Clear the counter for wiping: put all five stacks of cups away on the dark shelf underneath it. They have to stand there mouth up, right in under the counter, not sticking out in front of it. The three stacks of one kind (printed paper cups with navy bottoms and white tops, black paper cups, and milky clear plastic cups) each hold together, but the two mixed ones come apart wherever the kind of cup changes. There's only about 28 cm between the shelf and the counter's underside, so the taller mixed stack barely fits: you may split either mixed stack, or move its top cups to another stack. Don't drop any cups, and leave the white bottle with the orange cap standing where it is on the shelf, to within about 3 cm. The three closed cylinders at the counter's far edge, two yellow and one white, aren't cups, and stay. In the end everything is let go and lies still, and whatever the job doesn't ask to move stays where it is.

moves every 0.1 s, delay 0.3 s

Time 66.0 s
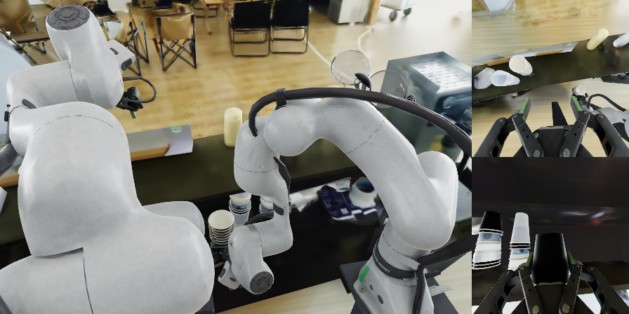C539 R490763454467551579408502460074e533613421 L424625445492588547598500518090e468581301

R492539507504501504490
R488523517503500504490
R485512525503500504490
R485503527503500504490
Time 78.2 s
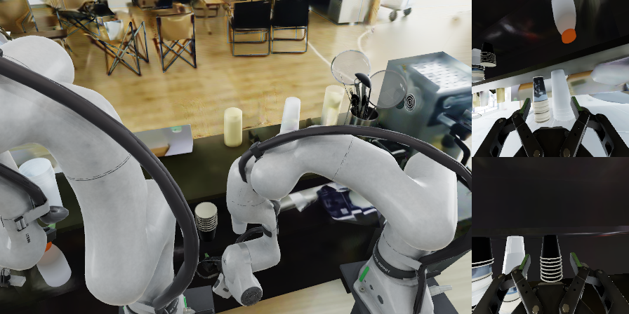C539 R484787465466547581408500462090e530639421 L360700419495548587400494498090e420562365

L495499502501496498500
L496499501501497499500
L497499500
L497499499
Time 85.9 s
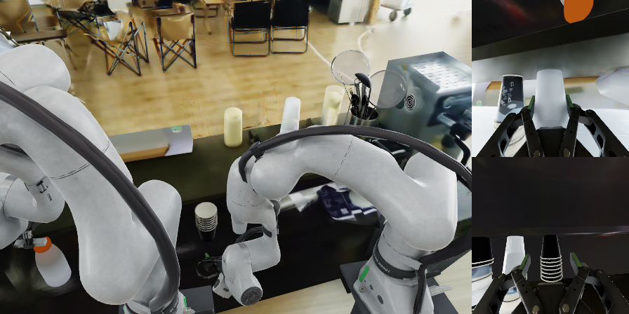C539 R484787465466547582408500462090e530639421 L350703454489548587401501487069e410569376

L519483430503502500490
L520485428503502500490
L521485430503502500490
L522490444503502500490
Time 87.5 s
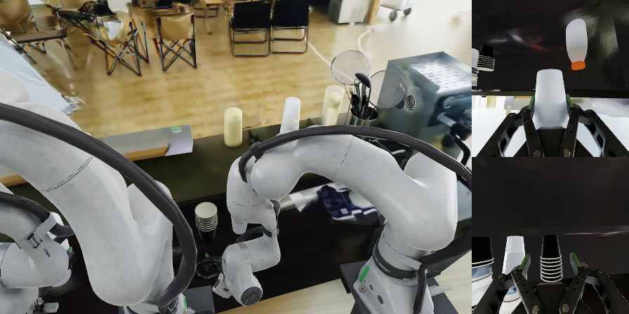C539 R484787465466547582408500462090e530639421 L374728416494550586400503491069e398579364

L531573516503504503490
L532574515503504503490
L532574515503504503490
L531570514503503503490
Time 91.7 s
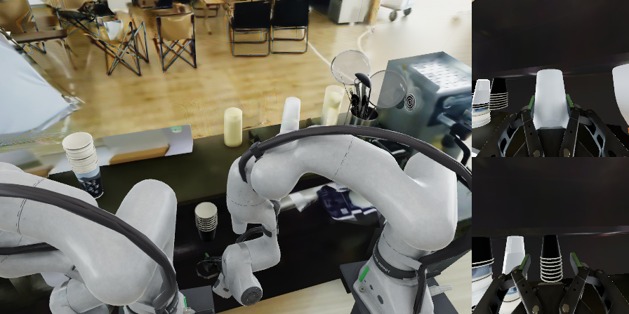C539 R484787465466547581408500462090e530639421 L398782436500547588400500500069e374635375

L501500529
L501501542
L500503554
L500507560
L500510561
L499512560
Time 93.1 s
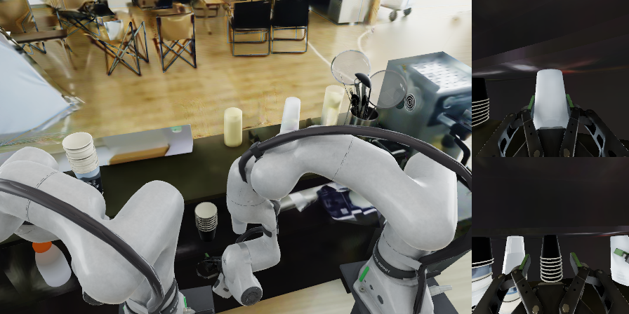C539 R484787465466547581408500462090e530639421 L400784470500546589400498501069e380640393

L496505507498499497490
L496504505499499497490
L496503505499499497490
L496503505499499497490
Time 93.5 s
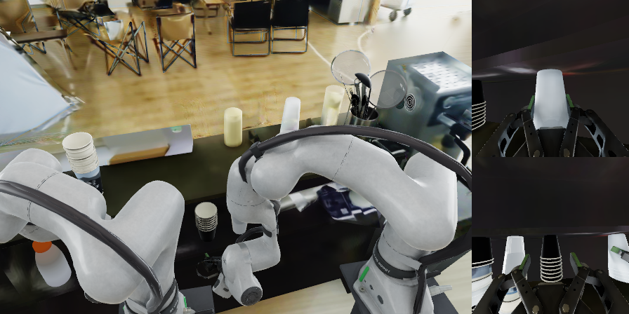C539 R484787465466547581408500462090e530639421 L399786472499546589400498500069e380642394

L496502505499499497490
L496502505499499497490
L496502505499499497490
L496502505499499497490
L496502505499499497490
L496502504499499497490
L497501502
hold
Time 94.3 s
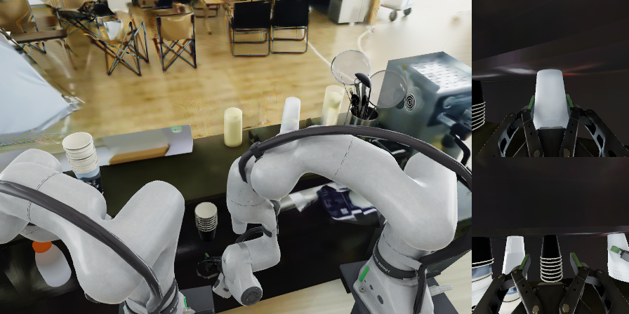C539 R484787465466547581408500462090e530639421 L399787473499546589400499500069e380642394

hold
hold
hold
L500500499500500500522
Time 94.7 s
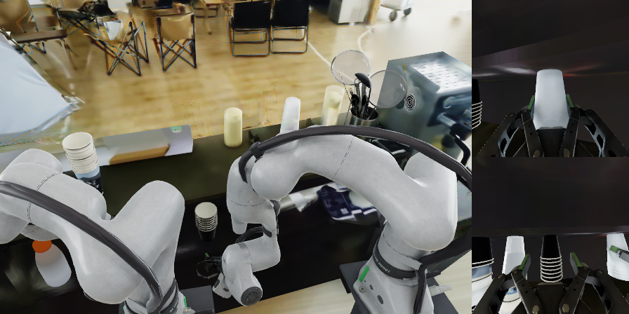C539 R484787465466547581408500462090e530639421 L398787474500547588400500499069e381642394

L500500499500500500522
L500500499500500500522
L500501499500500500514
L500501498500500500505
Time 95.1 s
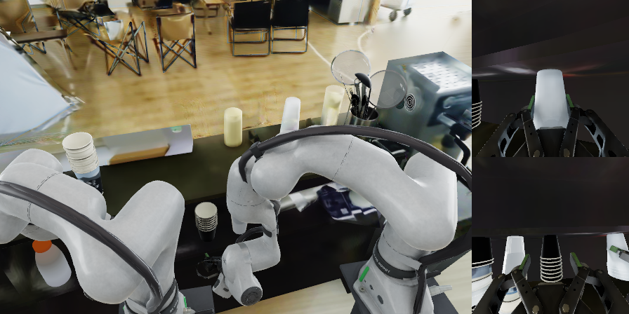C539 R484787465466547581408500462090e530639421 L398787474500547588400501499076e380642394

hold
hold
hold
hold
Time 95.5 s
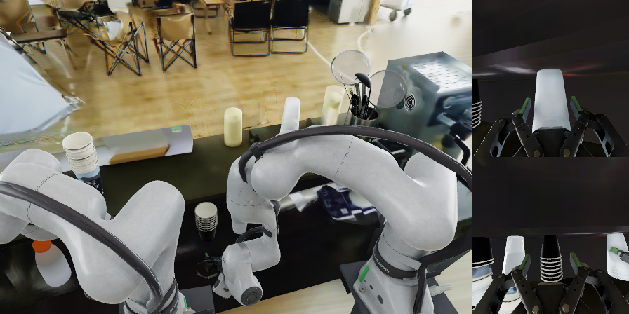C539 R484787465466547581408500462090e530639421 L398787473499547588400501499090e380642394

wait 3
L501499492
L501498483
L500496466
L500494451
L499489435
L498483425
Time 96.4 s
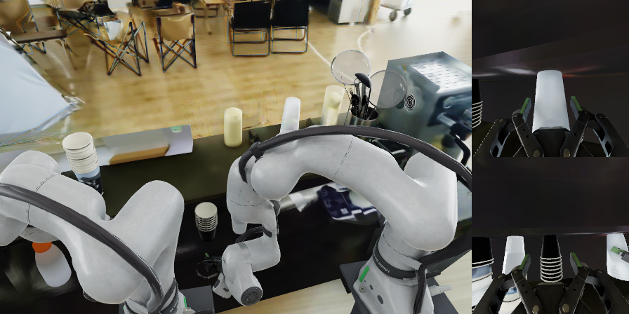C539 R484787465466547581408500462090e530639421 L398787471500547588400501499090e379643391

L496471426
L493461430
L489447443501502502500
L485436452501503502500
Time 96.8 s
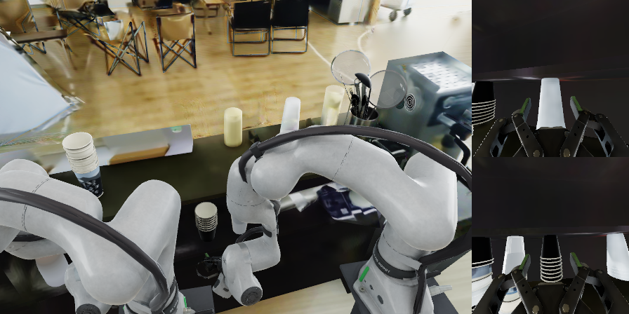C539 R484787465466547581408500462090e530639421 L398788451500548588400503499090e376640382

L481423465501504502500
L478414473501504501500
L477407480501504500500
L477404483501504499500
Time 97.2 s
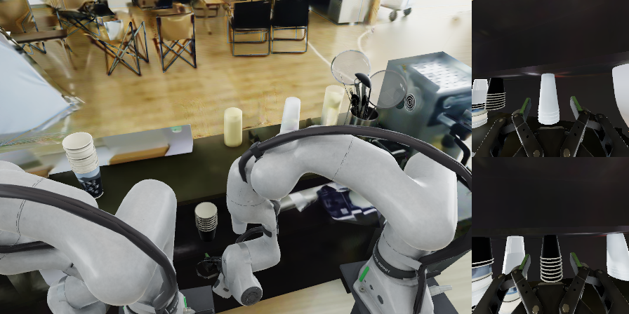C539 R484787465466547581408500462090e530639421 L394778435501548588400501501090e375629374

L478403484500504499500
L480404484500503499500
L481405484500503499500
L481406484500503499500
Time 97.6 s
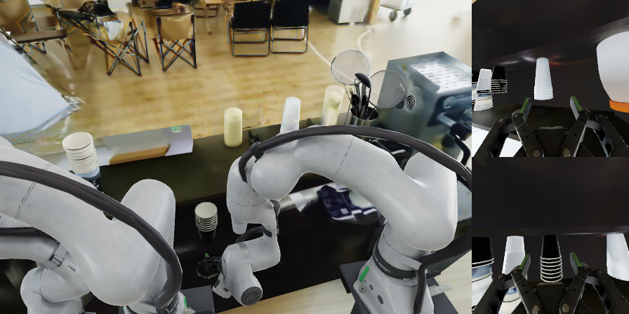C539 R484787465466547581408500462090e530639421 L386756430506547588400500506090e380607370

L482408484
L483409485500502499500
L488417491
L492425496501502499500
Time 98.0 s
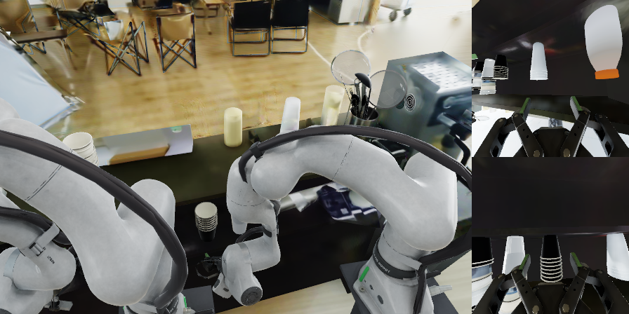C539 R484787465466547581408500462090e530639421 L377733426510548587401500511090e392585368

L498440507
L503451516
L509466532502501498500
L515476546502501498500
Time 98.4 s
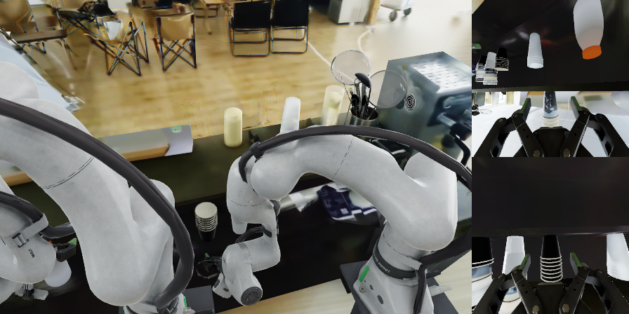C539 R484787465466547581408500462090e530639421 L371714424511549586401499513090e405572367

L517484562
L517489571
L515492569
L511493563
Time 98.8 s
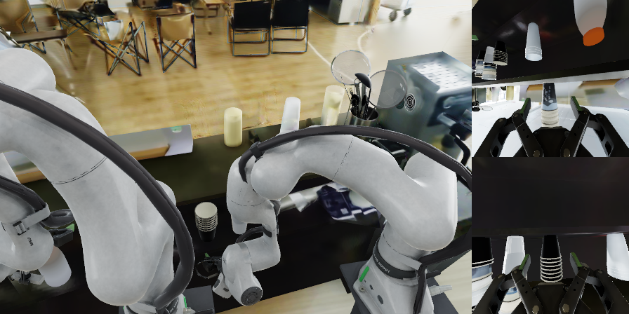C539 R484787465466547581408500462090e530639421 L372708434513547587401500515090e411568369

L505495549
L501496537501497499500
L499498523501497499500
L498499514501497498500
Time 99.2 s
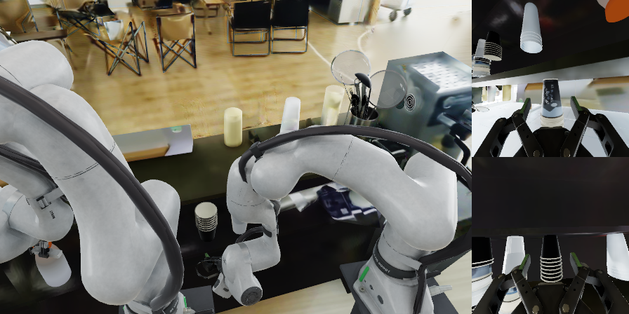C539 R484787465466547581408500462090e530639421 L377707452514548587401500516090e412568375

L498499509501497499500
L498498507
L498497507
L498497507
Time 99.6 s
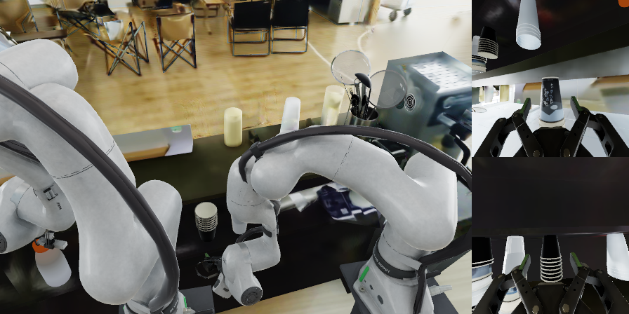C539 R484787465466547581408500462090e530639421 L377707456514548587401500516090e412568377

L498497507
L498497507
L498497507
L498497507
L499497507
L500498505
L500499503
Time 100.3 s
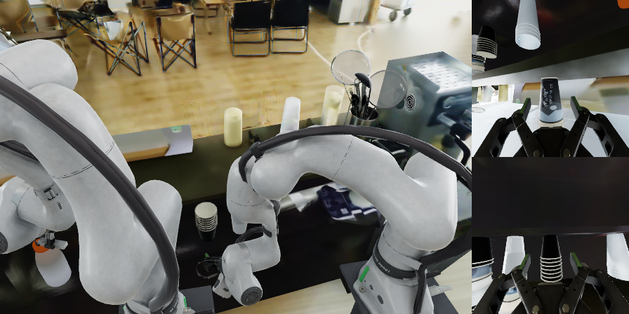C539 R484787465466547581408500462090e530639421 L377707457513547587401500514090e412568378

L500499500
hold
hold
L501499508
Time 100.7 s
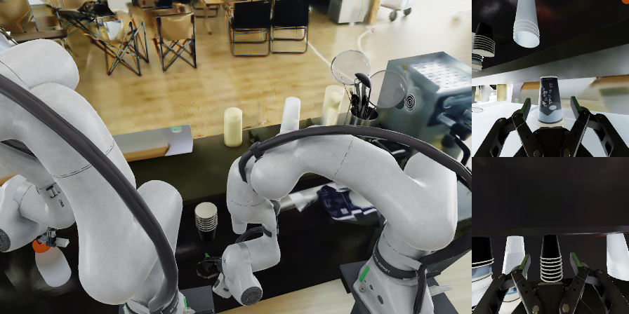C539 R484787465466547581408500462090e530639421 L377706458512547587401500514090e413568378

L502499517
L505500528
L506500537
L507501539
L506502537
L503502531
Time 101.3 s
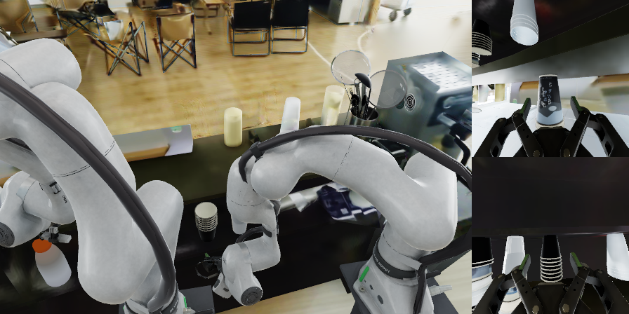C539 R484787465466547581408500462090e530639421 L378706464512547588401500513090e413569380

L501502526
L499502516
L498502509
L498502503
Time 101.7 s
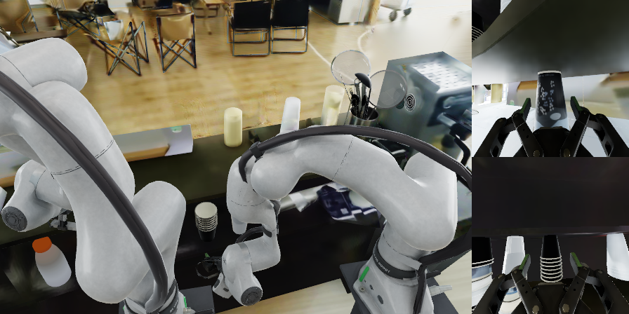C539 R484787465466547581408500462090e530639421 L380706474512547588401500514090e413570384

L498501501
hold
hold
hold
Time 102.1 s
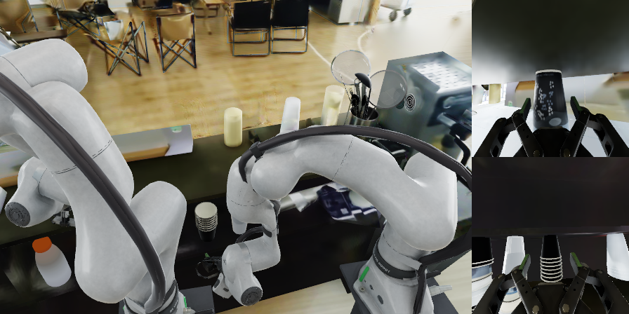C539 R484787465466547581408500462090e530639421 L380706476512547588401500514090e412571385

hold
hold
hold
hold
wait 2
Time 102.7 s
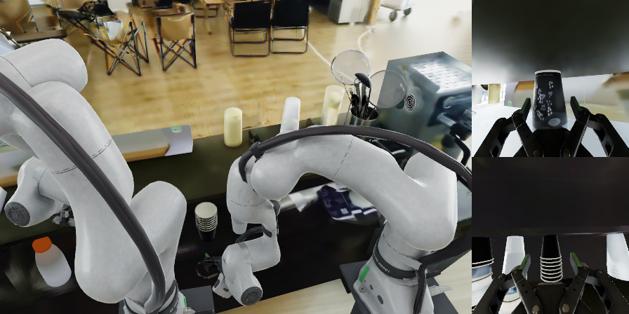C539 R484787465466547581408500462090e530639421 L379706477512547588401500513090e412571385

L500500500500500499460
L500500500500500500460
L500500500500500500460
L500500499500501500460
L500500499500500500460
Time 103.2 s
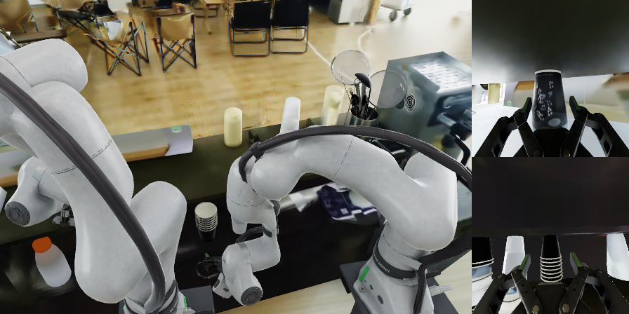C539 R484787465466547581408500462090e530639421 L379706477512547587401501513076e412571385

L500500499500501500460
L500500499500500500460
hold
hold
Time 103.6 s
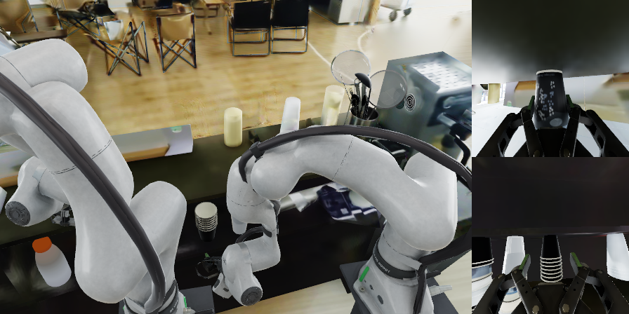C539 R484787465466547581408500462090e530639421 L379706477512547587401501513070e412571385

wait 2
L499493497
L499485495
L498477487
L497470479
L498472464
L500476452
L500481438
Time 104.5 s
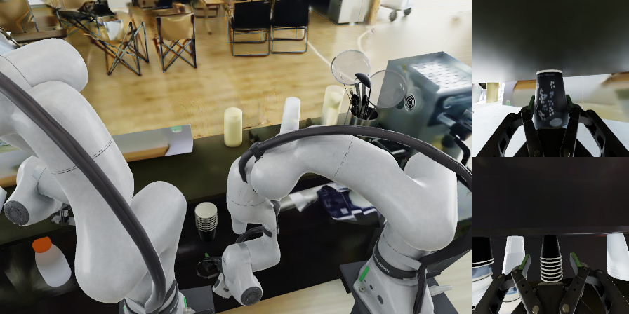C539 R484787465466547581408500462090e530639421 L377704476511547588401501512070e413570384

L501484428501503500490
L500485422502503499490
L501485420502503499490
L502485421503502499490
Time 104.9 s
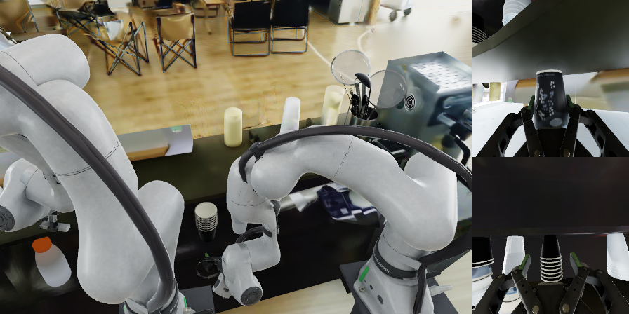C539 R484787465466547581408500462090e530639421 L374701462510549587401500512070e416566378

L503484424503502499490
L505487433503502499490
L507490442503503500490
L510499456503502500490
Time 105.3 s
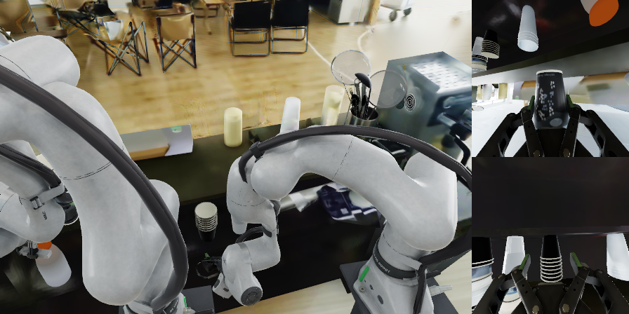C539 R484787465466547581408500462090e530639421 L370701438510549587401501511070e418564370

L512507467503501501490
L516523479503499501490
L518536488503497501490
L518552494503494501490
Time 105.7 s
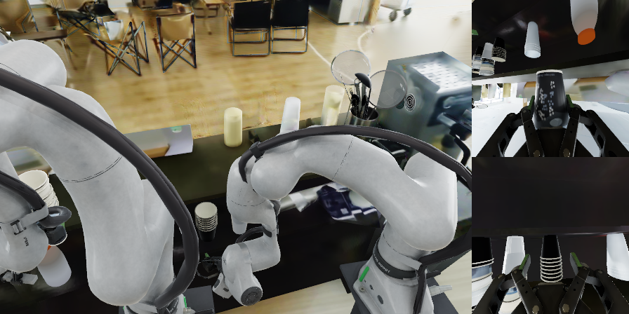C539 R484787465466547581408500462090e530639421 L369702422509549587400502509070e416564365

L517565497503492501490
L516573498502491501490
L514578500502491501490
L510579501502491502490
